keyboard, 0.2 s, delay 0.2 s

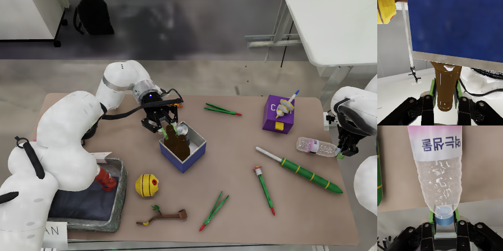R 573 927 438, -6 97 -25, 23 26 94, 30. L -58 789 444, 49 -1 -87, 87 0 49, 31. Camera 952, 0 86 51, 100 0 0

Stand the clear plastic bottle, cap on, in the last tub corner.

R> a11 r28 k2 e3 x30 L> r1 z23
